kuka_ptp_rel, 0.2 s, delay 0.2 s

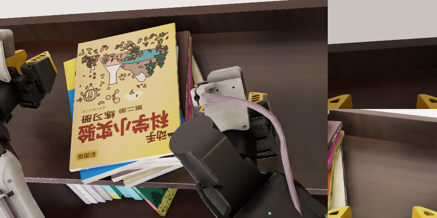R joints 53 119 127 -34 41 15, 421 166 456, 93 16 -33, 18 -98 4, 43. L joints 42 127 140 -35 49 15, 510 519 466, 96 -13 -26, -13 -99 3, 46. Camera 3 -4 1115, 50 33 -80, 17 -94 -29

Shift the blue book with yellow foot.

R: PTP_REL {A1 -0.32, A2 -0.13, A3 -1.22, A4 0.78, A5 -0.13, A6 0.20}
R: GRIP(49.9)
L: PTP_REL {A1 -0.04, A2 -0.14, A3 -0.42, A4 -0.20, A5 -0.14, A6 0.19}
L: GRIP(46.5)
